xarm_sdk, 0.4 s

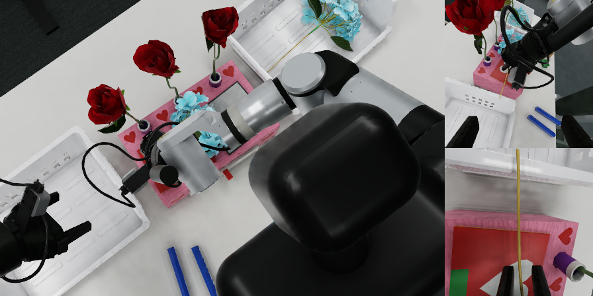R 361 105 137, 32 17 -93, 93 10 34, 20. L 337 310 323, -2 -82 -58, -91 -23 35, 91. Camera 104 121 1354, 15 -11 -98, -60 -80 0
right.set_servo_cartesian([361.3, 104.6, 137.5, 159.9, -7.3, 98.9])
right.set_gripper_position(190)
left.set_servo_cartesian([336.8, 310.2, 323.3, 148.6, -47.4, -51.6])
left.set_gripper_position(850)

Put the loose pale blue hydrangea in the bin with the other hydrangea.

right.set_servo_cartesian([357.4, 99.9, 154.3, 160.0, -7.2, 98.8])
right.set_gripper_position(0)
left.set_servo_cartesian([336.8, 310.1, 323.2, 148.6, -47.5, -51.6])
